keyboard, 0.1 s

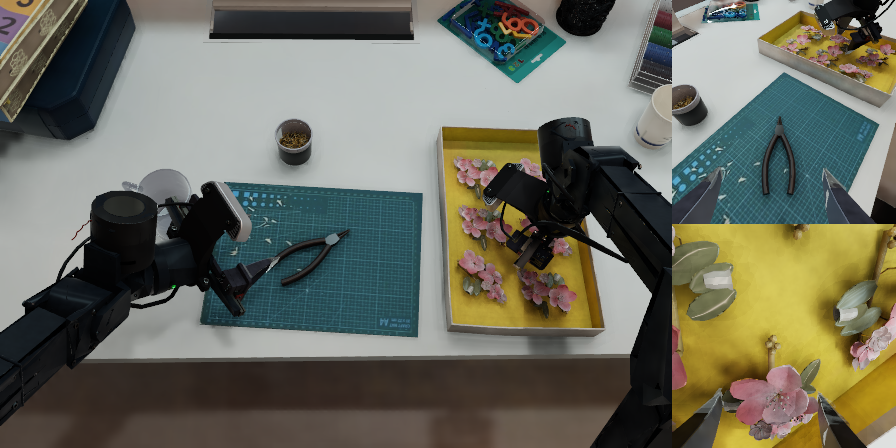R 317 825 381, 14 98 16, 64 -21 74, 59. L -88 704 313, 74 48 47, 54 -1 -84, 63. Camera 851, 1 90 43, 100 -2 0

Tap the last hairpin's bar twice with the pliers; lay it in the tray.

R> r2 k1 j1 x12
